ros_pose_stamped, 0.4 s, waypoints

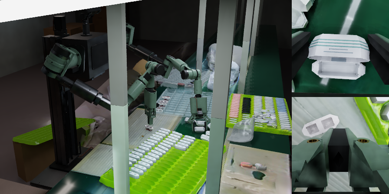R 379 -68 72, 0 1 -100, 72 -70 0, 0. L 646 58 6, 14 -25 -96, -94 -34 -6, 62. Camera 938 -1677 846, -32 88 -34, 94 34 0
right_pose: {position: {x: 0.3790, y: -0.0677, z: 0.0715}, orientation: {x: -0.922, y: -0.388, z: -0.003, w: 0.002}}
right_gripper: {position: 0.0000}
left_pose: {position: {x: 0.6457, y: 0.0582, z: 0.0064}, orientation: {x: 0.807, y: -0.573, z: 0.131, w: 0.059}}
left_gripper: {position: 0.0618}

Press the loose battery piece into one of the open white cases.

right_pose: {position: {x: 0.3775, y: -0.0656, z: 0.0715}, orientation: {x: -0.915, y: -0.403, z: -0.003, w: 0.002}}
right_gripper: {position: 0.0497}
left_pose: {position: {x: 0.6457, y: 0.0582, z: 0.0063}, orientation: {x: 0.807, y: -0.573, z: 0.131, w: 0.059}}
left_gripper: {position: 0.0576}
